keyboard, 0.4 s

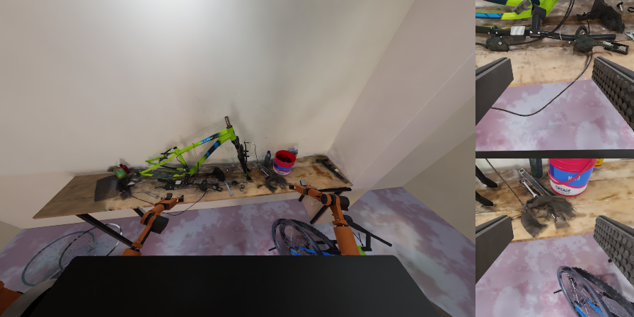R 406 751 574, 1 66 75, 100 -1 0, 72. L -410 798 508, -4 65 75, 100 3 2, 73. Base. Camera 1054, 0 66 75, 100 -1 0

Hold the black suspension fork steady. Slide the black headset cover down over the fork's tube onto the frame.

B 20 -2 0.0
